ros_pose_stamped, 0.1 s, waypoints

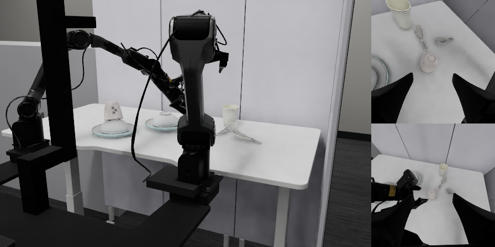R 301 -210 289, 74 25 -62, 29 -96 -3, 87. L 350 -127 115, 36 -54 -76, -64 -74 21, 85. Camera -818 -645 426, 88 40 -27, 42 -91 1
right_pose: {position: {x: 0.3010, y: -0.2100, z: 0.2889}, orientation: {x: -0.891, y: -0.127, z: -0.428, w: 0.078}}
right_gripper: {position: 0.0866}
left_pose: {position: {x: 0.3498, y: -0.1268, z: 0.1154}, orientation: {x: 0.891, y: -0.297, z: 0.273, w: 0.210}}
left_gripper: {position: 0.0851}

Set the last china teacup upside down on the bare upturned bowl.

right_pose: {position: {x: 0.2999, y: -0.2118, z: 0.2881}, orientation: {x: -0.892, y: -0.122, z: -0.430, w: 0.075}}
right_gripper: {position: 0.0879}
left_pose: {position: {x: 0.3728, y: -0.1520, z: 0.0936}, orientation: {x: 0.859, y: -0.403, z: 0.285, w: 0.137}}
left_gripper: {position: 0.0842}
